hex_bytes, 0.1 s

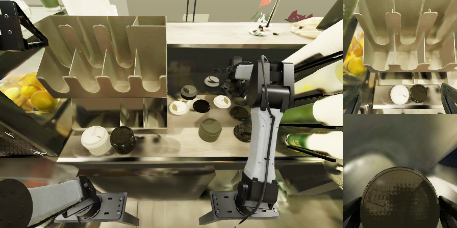R 387 525 638, 49 76 42, 67 -2 -74, 92. L -295 109 277, -2 61 79, 100 0 2, 98. Camera 548, 1 75 66, 100 -1 0

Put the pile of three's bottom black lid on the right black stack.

7F17FC7B88248177F523A800800800800800800000
